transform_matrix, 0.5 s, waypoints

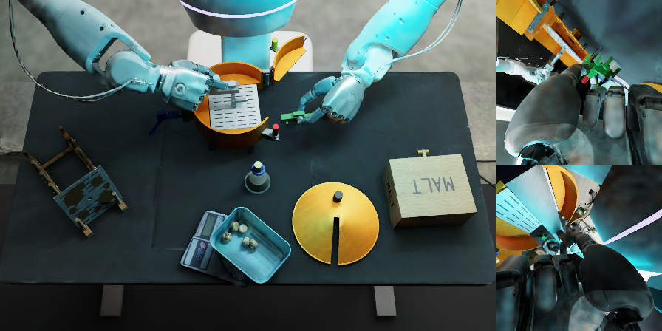R 289 -51 211, -51 50 -70, -74 -67 6, 13, tips -43 -85 196, -41 -106 196, -24 -78 97, -3 -79 92, 16 -86 82. L 325 145 104, 3 -80 -60, 100 6 -3, 11, tips -41 87 191, -41 107 191, -24 80 99, -4 81 93, 15 86 83. Camera 988 7 1223, -43 1 -91, 2 100 0
right matrix: 0.440 -0.742 -0.507 0.289 -0.550 -0.668 0.500 -0.051 -0.710 0.059 -0.702 0.211; gripper: 0.013; thumb: -0.043 -0.085 0.196; index: -0.041 -0.106 0.196; middle: -0.024 -0.078 0.097; ring: -0.003 -0.079 0.092; little: 0.016 -0.086 0.082
left matrix: -0.057 0.998 0.029 0.325 0.596 0.057 -0.801 0.145 -0.801 -0.028 -0.598 0.104; gripper: 0.011; thumb: -0.041 0.087 0.191; index: -0.041 0.107 0.191; middle: -0.024 0.080 0.099; ring: -0.004 0.081 0.093; little: 0.015 0.086 0.083

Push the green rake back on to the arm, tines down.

right matrix: 0.440 -0.742 -0.506 0.289 -0.550 -0.668 0.501 -0.051 -0.710 0.059 -0.702 0.211; gripper: 0.007
left matrix: -0.033 0.999 0.018 0.283 0.583 0.034 -0.812 0.086 -0.812 -0.016 -0.583 0.129; gripper: 0.000; index: -0.041 0.107 0.190
